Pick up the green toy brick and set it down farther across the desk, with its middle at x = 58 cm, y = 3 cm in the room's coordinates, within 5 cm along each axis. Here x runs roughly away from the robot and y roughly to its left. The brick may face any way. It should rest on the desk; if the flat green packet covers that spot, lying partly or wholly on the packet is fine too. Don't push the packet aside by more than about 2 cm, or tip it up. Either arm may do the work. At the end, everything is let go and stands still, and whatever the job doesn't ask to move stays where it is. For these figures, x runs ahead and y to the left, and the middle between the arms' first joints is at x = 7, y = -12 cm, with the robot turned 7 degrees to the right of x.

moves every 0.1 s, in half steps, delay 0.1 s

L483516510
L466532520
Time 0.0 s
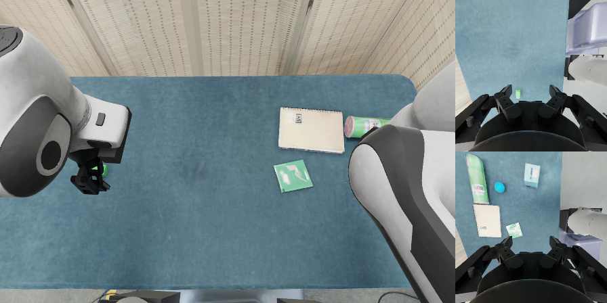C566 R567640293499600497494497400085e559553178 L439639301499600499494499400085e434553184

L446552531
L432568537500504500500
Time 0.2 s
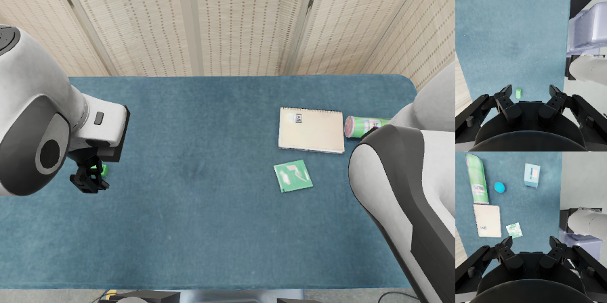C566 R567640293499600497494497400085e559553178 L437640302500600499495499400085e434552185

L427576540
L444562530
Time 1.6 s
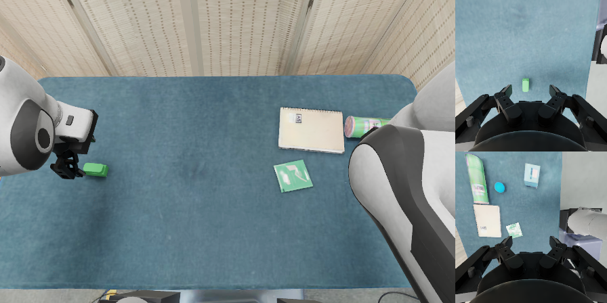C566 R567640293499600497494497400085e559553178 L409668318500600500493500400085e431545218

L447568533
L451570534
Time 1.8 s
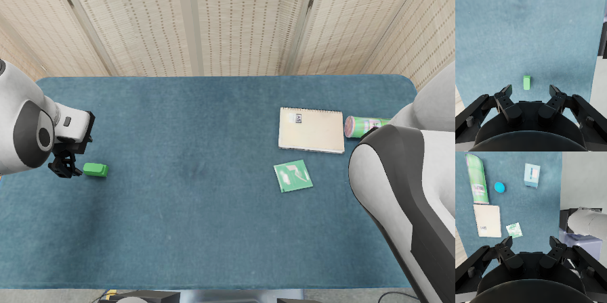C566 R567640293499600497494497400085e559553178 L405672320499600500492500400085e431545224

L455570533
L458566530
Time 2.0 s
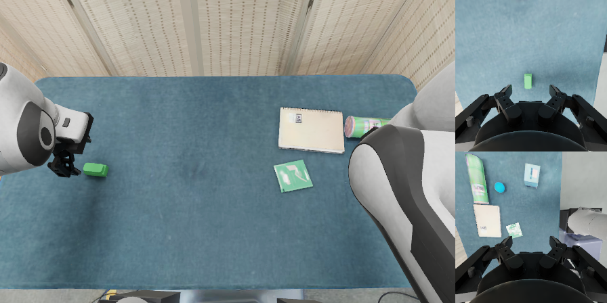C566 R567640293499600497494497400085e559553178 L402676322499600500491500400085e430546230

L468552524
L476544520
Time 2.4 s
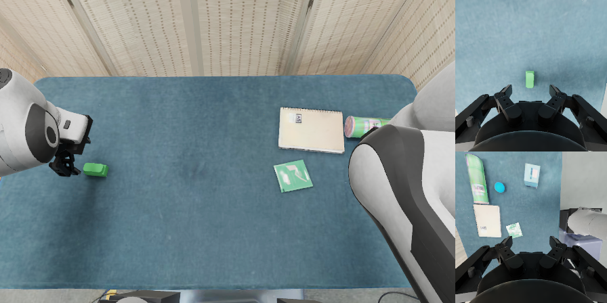C566 R567640293499600497494497400085e559553178 L398684324499600500491499400085e429548239

L487534509501504498500
L487532509
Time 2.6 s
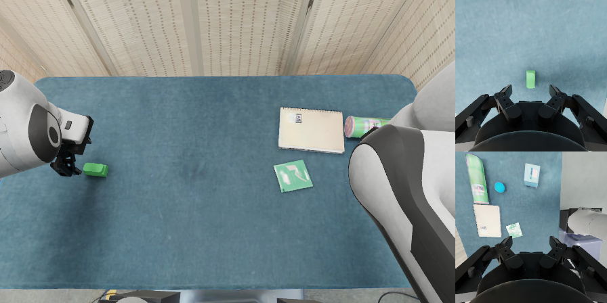C566 R567640293499600497494497400085e559553178 L397686325500600499491499400085e429548241

L488528507
L490528508
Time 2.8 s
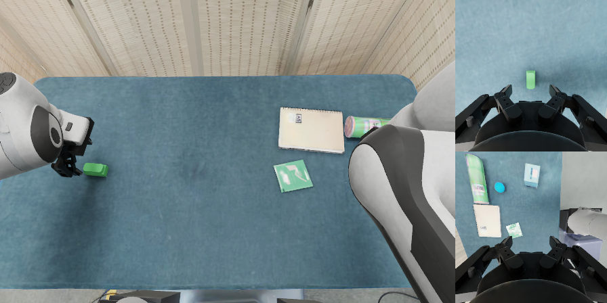C566 R567640293499600497494497400085e559553178 L397687325500600499490499400085e429549243

L490528508
L492522508
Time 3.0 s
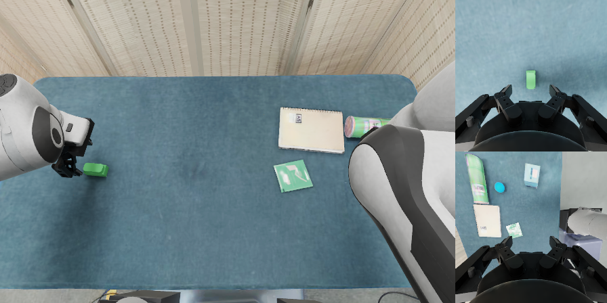C566 R567640293499600497494497400085e559553178 L396689325500600499490499400085e429549244

L492518506
L494512507
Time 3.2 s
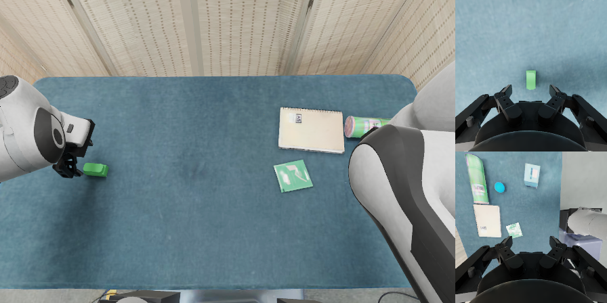C566 R567640293499600497494497400085e559553178 L396690325500600499490499401085e428550245

L494508507
L495508505
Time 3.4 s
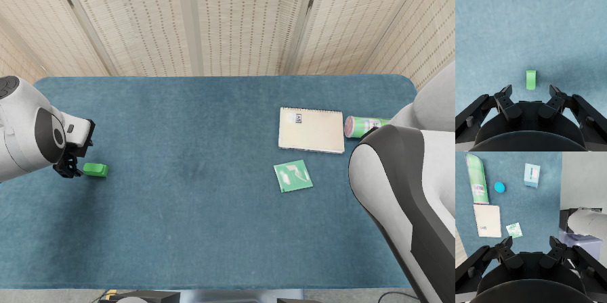C566 R567640293499600497494497400085e559553178 L396690325500600499490499401085e428550246

L495508505
L495508503
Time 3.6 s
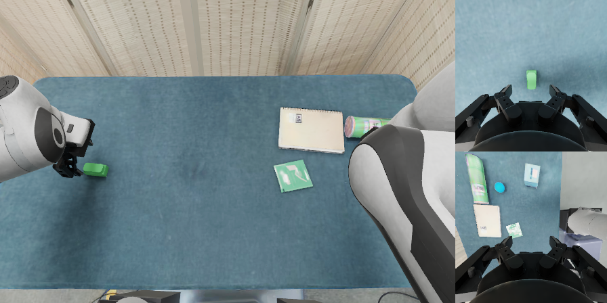C566 R567640293499600497494497400085e559553178 L396690326500600500490500401085e428550246

L498506501
L499504502
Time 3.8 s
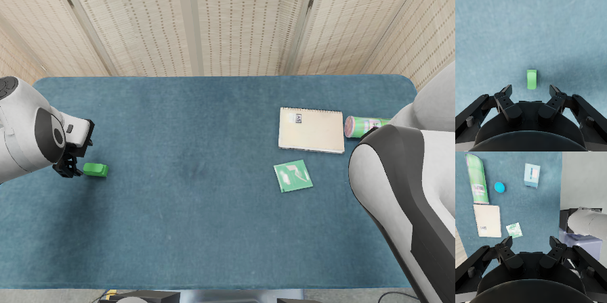C566 R567640293499600497494497400085e559553178 L395691326500600500490500401085e428550247

hold
hold
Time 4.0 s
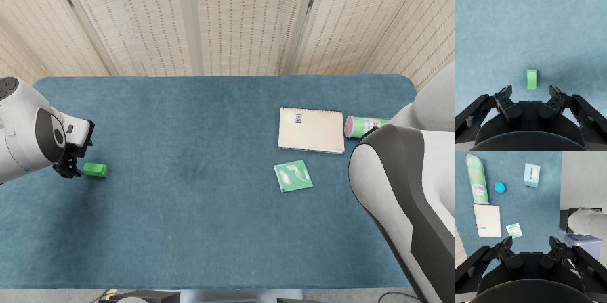C566 R567640293499600497494497400085e559553178 L395691326500600500490500401085e428551247

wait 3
L501522498
L499546496502498501500
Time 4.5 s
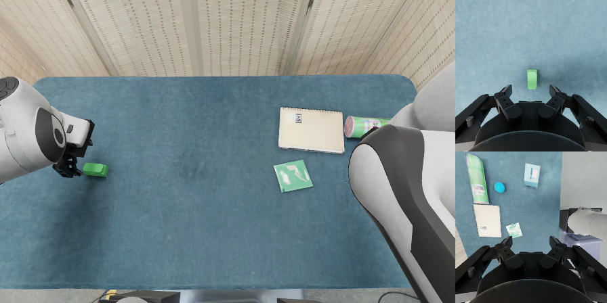C566 R567640293499600497494497400085e559553178 L395692326500600500490500401085e428551247

L499572496
L500592492
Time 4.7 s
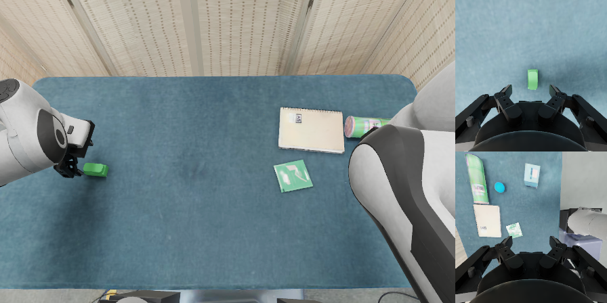C566 R567640293499600497494497400085e559553178 L395694327500600501490501400085e428552249

L502588492
L502578492
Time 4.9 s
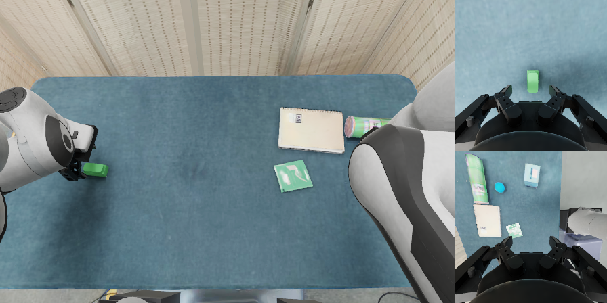C566 R567640293499600497494497400085e559553178 L395700326500600501491501400085e428554254

L501556496
L501540502
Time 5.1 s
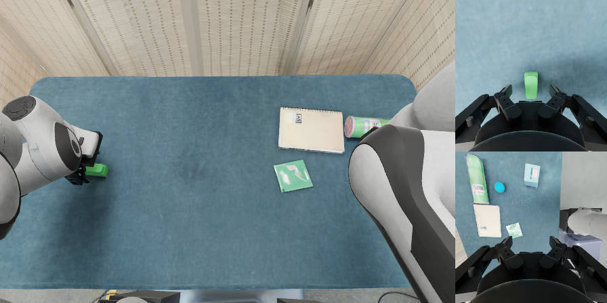C566 R567640293499600497494497400085e559553178 L395706325500600500491500400085e427556259

L500520506
L500510506
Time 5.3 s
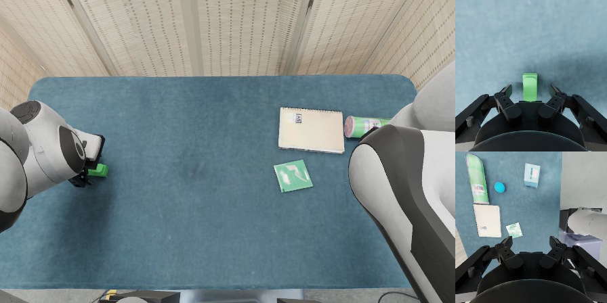C566 R567640293499600497494497400085e559553178 L395709325500600500491500400085e427558261

L500502506
L501500504
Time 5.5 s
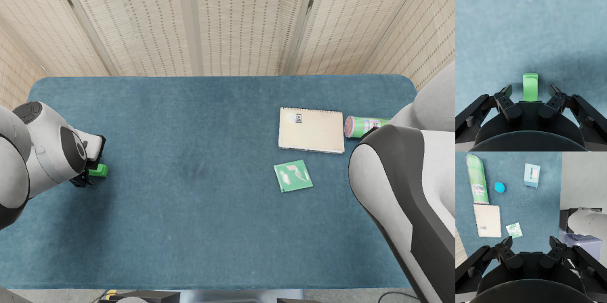C566 R567640293499600497494497400085e559553178 L395710325500600500490500400085e427558262

L503500503500500500460
L503500503500500500460
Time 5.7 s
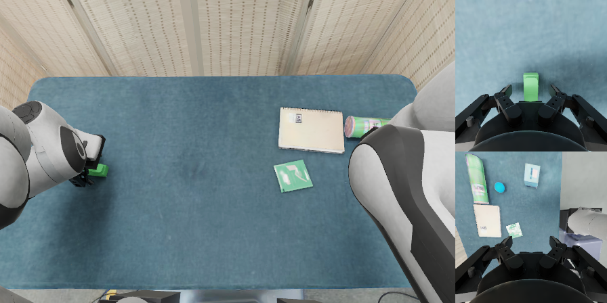C566 R567640293499600497494497400085e559553178 L395710325500600500490500400083e427558262

L504500501500500500460
L502500501500500500460
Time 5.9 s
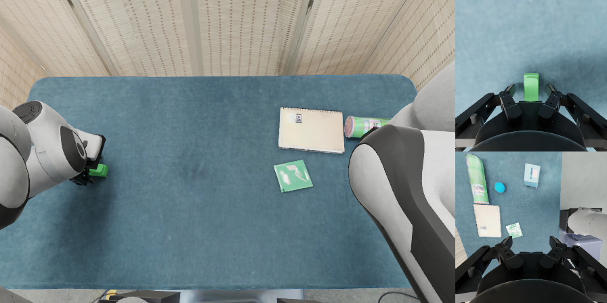C566 R567640293499600497494497400085e559553178 L395710326500600500490500400067e427558262

L500500500500498500460
L500500500500498500460
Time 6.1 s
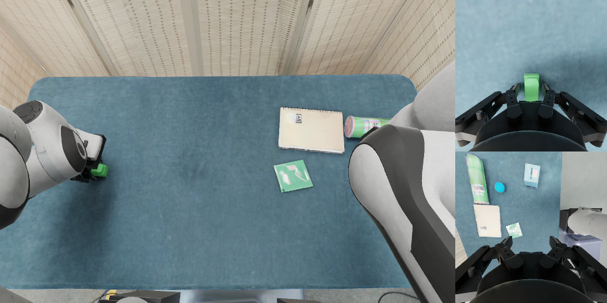C566 R567640293499600497494497400085e559553178 L395710326500600500490500400048e427558262

L500500500500498500460
L500500500500500500466
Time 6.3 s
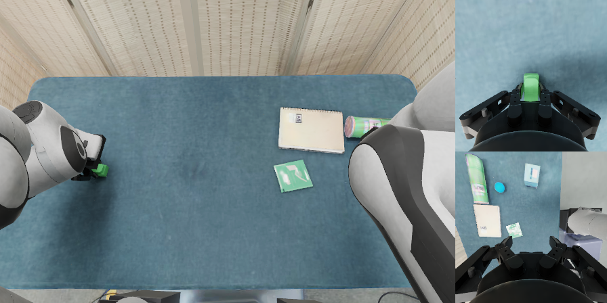C566 R567640293499600497494497400085e559553178 L395710326500600500490500400032e426558262

L500500500500500500470
L500500500500500500470
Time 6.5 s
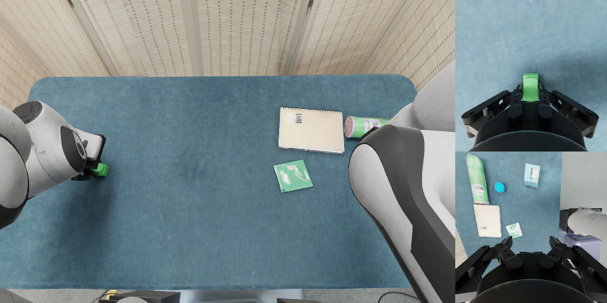C566 R567640293499600497494497400085e559553178 L395710326500600500490500400030e426558262

L500500500500500500470
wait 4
L500486500
L500472500
L506448500
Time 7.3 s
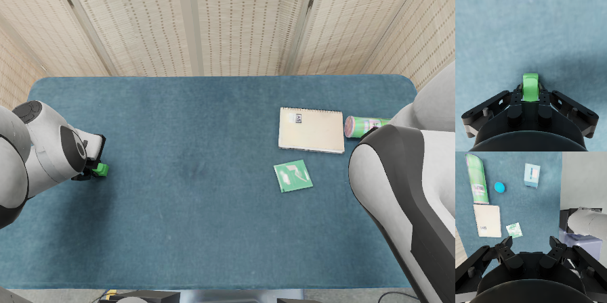C566 R567640293499600497494497400085e559553178 L395710326500600501490501400030e426558262

L515426500
L534410499
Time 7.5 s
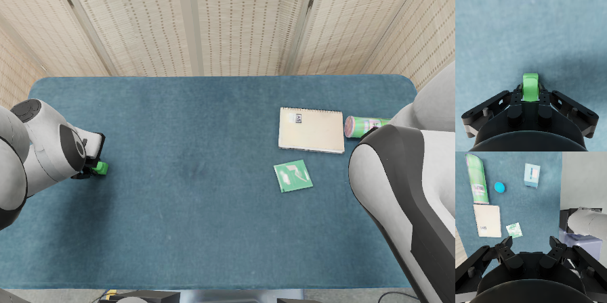C566 R567640293499600497494497400085e559553178 L395707327499600502490502400030e427557260

L548404499
L544426491
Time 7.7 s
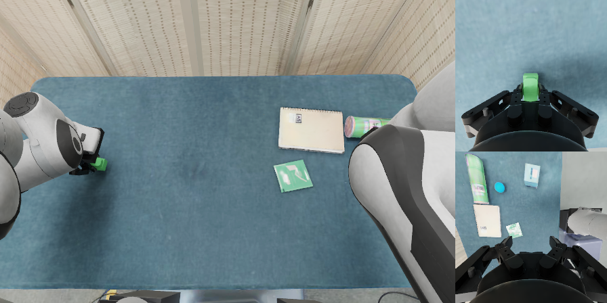C566 R567640293499600497494497400085e559553178 L396703329499600502490502400030e428555257

L531452484
L515474475
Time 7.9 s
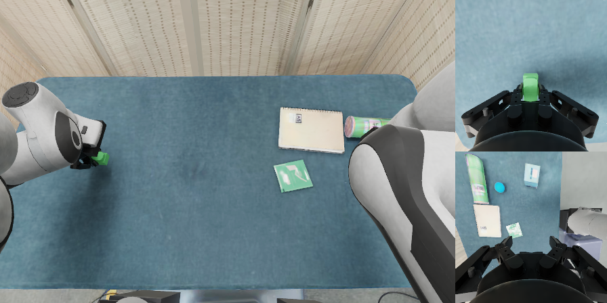C566 R567640293499600497494497400085e559553178 L400697331500600503490503401030e429553253

L504488470494498498490
L502492471494498500490
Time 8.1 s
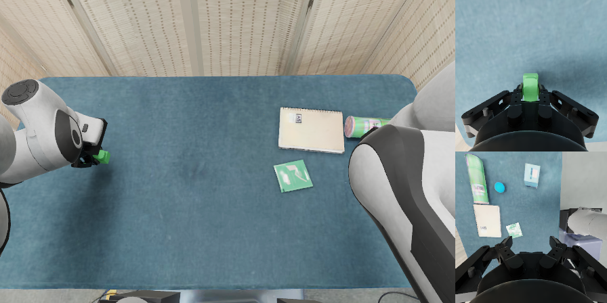C566 R567640293499600497494497400085e559553178 L401696330500600503490503400030e429552252

L503490474
L505488481
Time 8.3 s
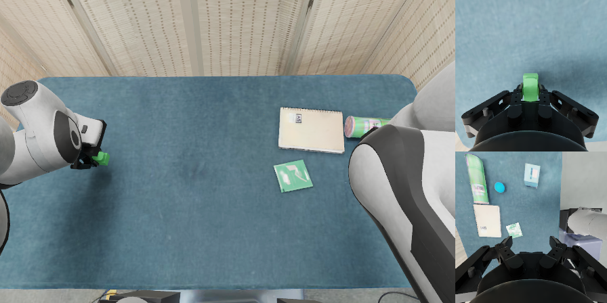C566 R567640293499600497494497400085e559553178 L400696329500600501491501400030e429552252

L507488490
L505492495
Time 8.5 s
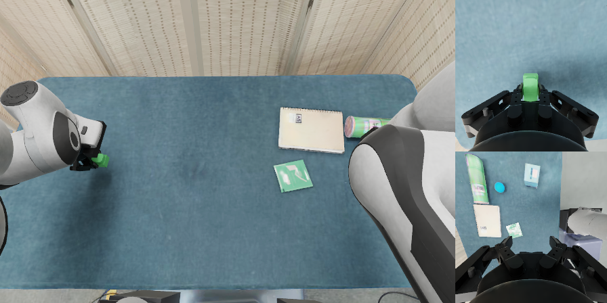C566 R567640293499600497494497400085e559553178 L401695327500600500491500400030e429552250

L502496499
hold
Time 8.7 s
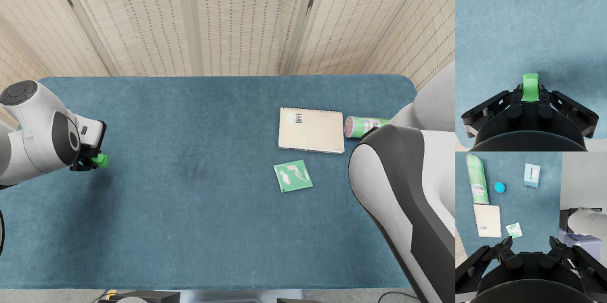C566 R567640293499600497494497400085e559553178 L401695327500600500491500400030e430551249

hold
L498504501
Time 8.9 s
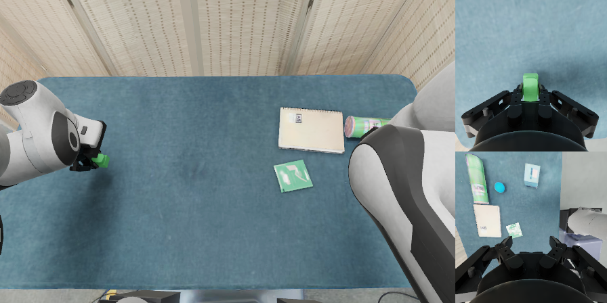C566 R567640293499600497494497400085e559553178 L401695327500600500491500400030e430551249

L498504501
L498504501
L498504501
L498504501
L498504501
L498504501
L498504501
L498504501
L498502501
hold
L497502503
L499500504
L499500504
L499500504
L499500504
L522498510
L547498517
L574496525
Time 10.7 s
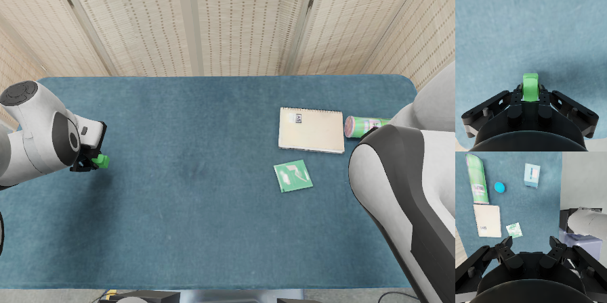C566 R567640293499600497494497400085e559553178 L402695327500600500491500400030e430551249

L596496529
L604494529
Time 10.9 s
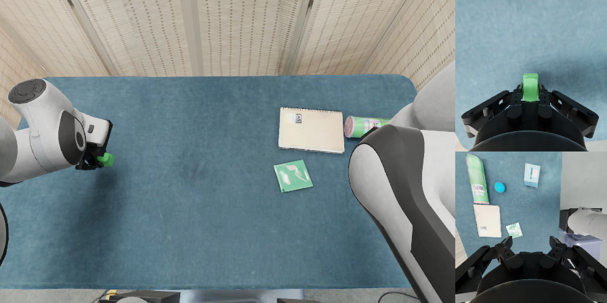C566 R567640293499600497494497400085e559553178 L407695329500600500491500400030e431551250

L577494521
L574494518
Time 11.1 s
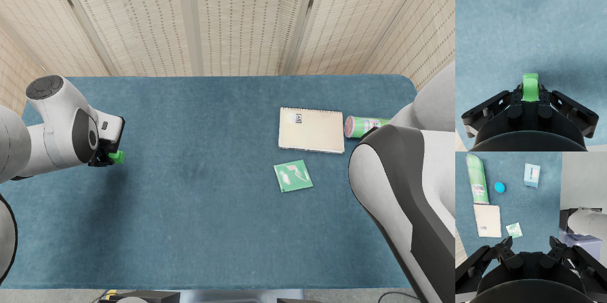C566 R567640293499600497494497400085e559553178 L414695331500600500491500400030e433551250

L576494519
L587494522
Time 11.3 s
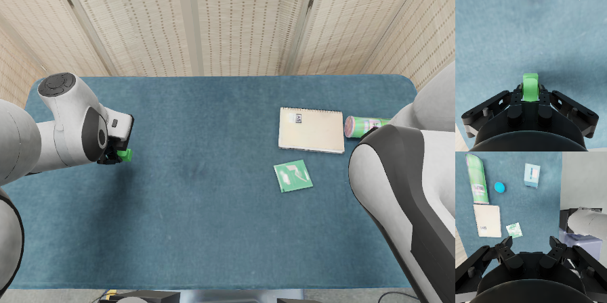C566 R567640293499600497494497400085e559553178 L419694332500600501491501400030e434551250

L574496518
L578498517
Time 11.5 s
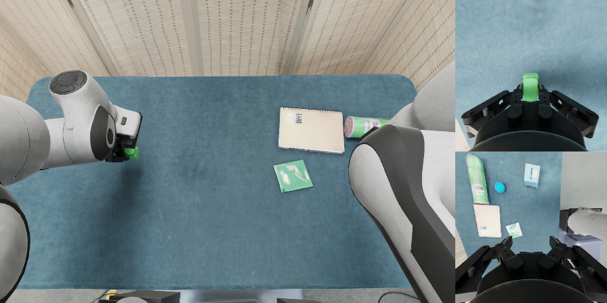C566 R567640293499600497494497400085e559553178 L425694334500600501491501400030e435551250

L580502518
L590504521
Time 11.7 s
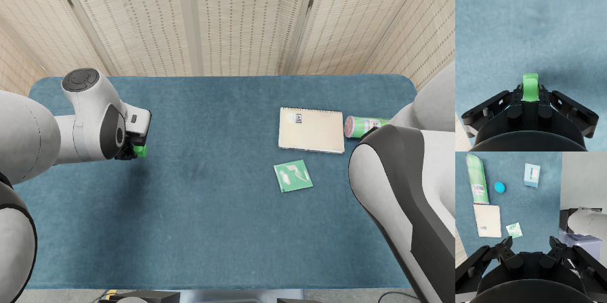C566 R567640293499600497494497400085e559553178 L431694335500600502491502400030e437552251

L574504516
L576516517
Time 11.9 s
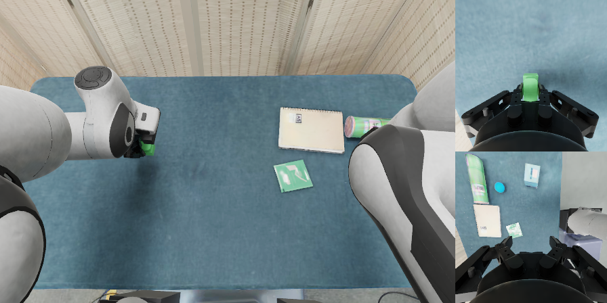C566 R567640293499600497494497400085e559553178 L437694337500600502491502400030e438552252

L576528519
L576536519
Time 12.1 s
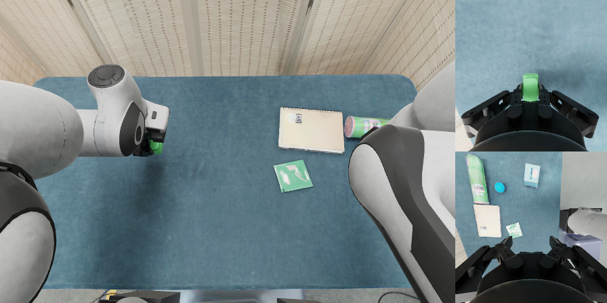C566 R567640293499600497494497400085e559553178 L442695338500600502491502400030e440553253

L564532518
L544540514
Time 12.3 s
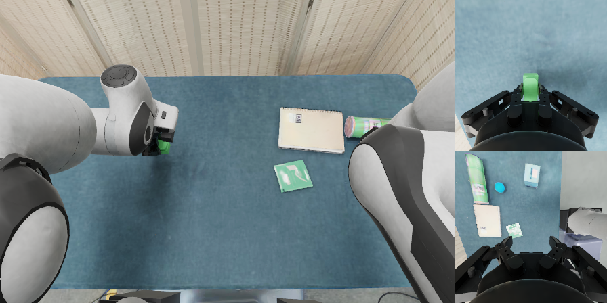C566 R567640293499600497494497400085e559553178 L447697339500600501491501400030e441554255

L528544512
L516544509
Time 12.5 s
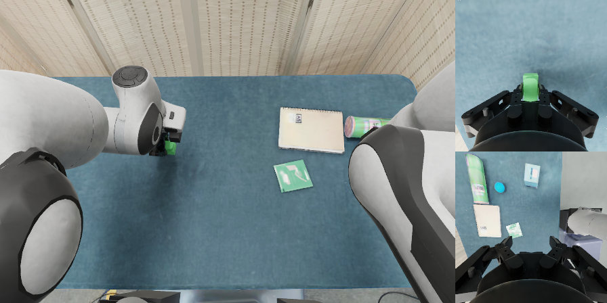C566 R567640293499600497494497400085e559553178 L450700340499600500490500400030e443556259

L514542508
L514530508
